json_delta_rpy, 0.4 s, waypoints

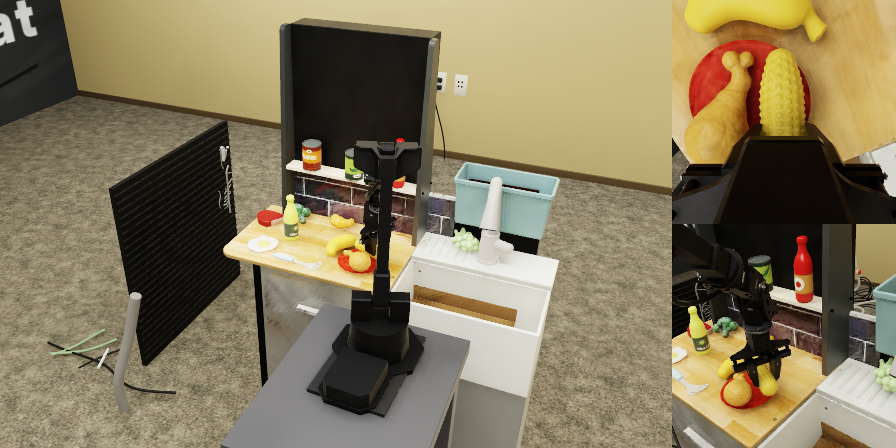R 271 114 42, 2 6 -100, 91 -41 0, 29. Camera -847 -311 776, 79 37 -49, 42 -91 0

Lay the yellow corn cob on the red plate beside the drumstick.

{"arm": {"position": {"x": 2.3, "y": -1.1, "z": -4.9}, "rotation": {"roll": 0.1, "pitch": -0.1, "yaw": -0.5}, "grip": 0.79}}
